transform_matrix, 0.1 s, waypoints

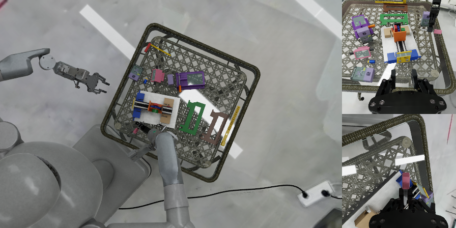R 368 -34 120, -14 56 -81, -4 82 57, 7. L 380 197 186, 37 -79 -49, -91 -42 0, 30. Camera 414 -191 1491, 7 7 -99, 71 -70 0
right matrix: -0.990 -0.036 -0.137 0.368 -0.108 0.818 0.565 -0.034 0.092 0.574 -0.814 0.120; gripper: 0.007
left matrix: 0.201 -0.908 0.368 0.380 -0.443 -0.419 -0.792 0.197 0.873 -0.004 -0.487 0.186; gripper: 0.030

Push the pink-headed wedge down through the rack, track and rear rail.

right matrix: -0.991 0.096 -0.094 0.377 0.010 0.748 0.664 -0.035 0.134 0.657 -0.742 0.132; gripper: 0.000
left matrix: 0.199 -0.908 0.369 0.380 -0.446 -0.420 -0.791 0.197 0.873 -0.007 -0.488 0.186
